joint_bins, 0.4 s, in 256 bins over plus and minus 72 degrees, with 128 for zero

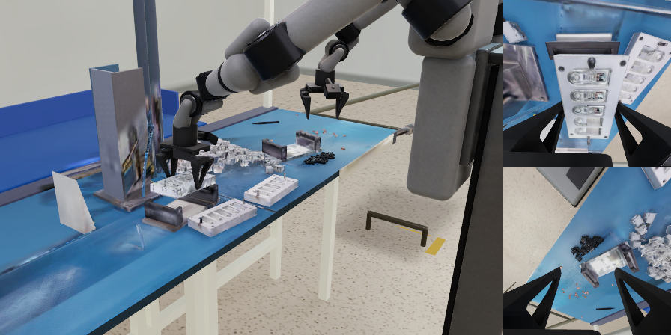R joints -83 49 -103 -82 -7 -16 -48, 408 -251 150, 0 0 -100, 73 69 0, 86. L joints -45 40 -57 -85 -24 39 -72, 489 253 83, -3 11 -99, -99 -12 2, 76. Camera -277 1014 537, 56 -75 -36, -80 -60 1

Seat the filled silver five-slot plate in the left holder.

128 128 128 128 128 128 128 246 128 128 128 128 128 128 128 98
